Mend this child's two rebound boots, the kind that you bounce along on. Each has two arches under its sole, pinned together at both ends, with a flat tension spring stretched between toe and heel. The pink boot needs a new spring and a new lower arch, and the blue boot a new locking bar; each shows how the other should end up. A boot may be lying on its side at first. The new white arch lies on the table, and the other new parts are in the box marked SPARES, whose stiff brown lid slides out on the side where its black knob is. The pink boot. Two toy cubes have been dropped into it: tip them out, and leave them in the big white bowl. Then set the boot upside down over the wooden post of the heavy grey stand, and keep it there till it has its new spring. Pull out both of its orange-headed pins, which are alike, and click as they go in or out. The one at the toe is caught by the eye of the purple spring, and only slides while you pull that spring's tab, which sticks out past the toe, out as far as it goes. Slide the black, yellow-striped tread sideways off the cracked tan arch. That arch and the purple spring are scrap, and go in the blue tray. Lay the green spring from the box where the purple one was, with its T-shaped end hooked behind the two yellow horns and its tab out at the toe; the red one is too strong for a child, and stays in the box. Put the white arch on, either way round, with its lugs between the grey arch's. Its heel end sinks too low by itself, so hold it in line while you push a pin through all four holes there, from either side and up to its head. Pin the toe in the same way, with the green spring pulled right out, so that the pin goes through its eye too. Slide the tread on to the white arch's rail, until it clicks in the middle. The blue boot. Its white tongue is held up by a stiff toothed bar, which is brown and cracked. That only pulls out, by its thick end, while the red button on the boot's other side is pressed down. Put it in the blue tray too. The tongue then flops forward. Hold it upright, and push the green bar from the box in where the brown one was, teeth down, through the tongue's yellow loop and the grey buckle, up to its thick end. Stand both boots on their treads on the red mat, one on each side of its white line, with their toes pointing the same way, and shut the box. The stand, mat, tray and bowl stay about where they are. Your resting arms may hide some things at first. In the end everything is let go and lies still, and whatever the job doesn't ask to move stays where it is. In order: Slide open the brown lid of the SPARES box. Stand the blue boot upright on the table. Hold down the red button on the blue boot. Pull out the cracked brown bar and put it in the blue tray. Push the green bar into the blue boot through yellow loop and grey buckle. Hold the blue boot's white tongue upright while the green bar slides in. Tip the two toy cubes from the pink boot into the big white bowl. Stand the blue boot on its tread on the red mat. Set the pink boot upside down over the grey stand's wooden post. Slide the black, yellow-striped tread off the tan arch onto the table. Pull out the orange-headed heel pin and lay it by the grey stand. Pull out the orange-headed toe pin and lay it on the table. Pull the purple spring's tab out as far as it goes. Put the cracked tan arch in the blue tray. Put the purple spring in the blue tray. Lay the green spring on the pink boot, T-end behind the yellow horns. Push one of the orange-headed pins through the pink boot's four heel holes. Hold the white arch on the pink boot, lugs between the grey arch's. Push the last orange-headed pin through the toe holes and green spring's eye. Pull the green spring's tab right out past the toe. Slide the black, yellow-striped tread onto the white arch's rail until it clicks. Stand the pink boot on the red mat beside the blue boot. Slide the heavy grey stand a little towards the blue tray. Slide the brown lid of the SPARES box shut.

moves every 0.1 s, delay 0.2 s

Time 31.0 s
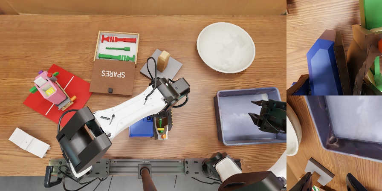C572 R598661294485587547485545412039 L512685295487598515598515484046

L504479497498503495490
L504484493499508489490
L506491491499513484490
L506497490499517482490
